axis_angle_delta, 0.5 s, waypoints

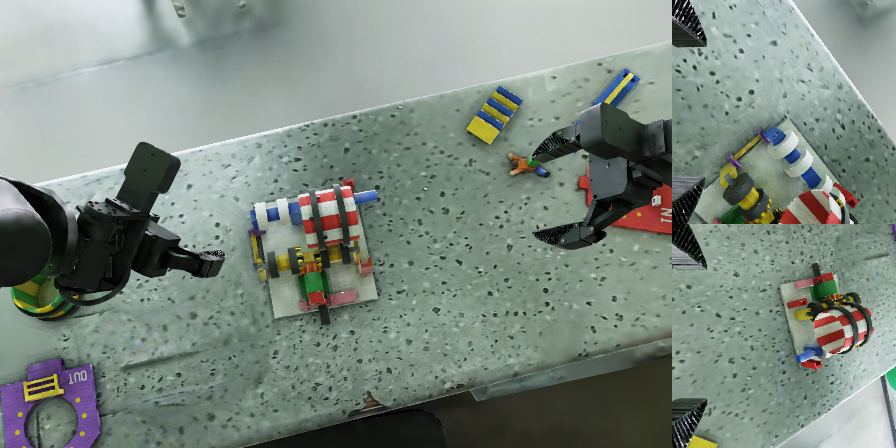R 401 -329 212, 14 55 -82, 97 -25 0, 105. L 447 154 136, 27 -30 -92, -63 -78 7, 105. Camera 148 -13 1018, 31 -5 -95, -17 -99 0

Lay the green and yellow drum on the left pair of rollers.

right position: 0.0 0.0 0.0; gripper: 10.5
left position: -0.3 5.7 -0.5; rotation: 0.17 -0.19 -0.97 33.0; gripper: 10.5
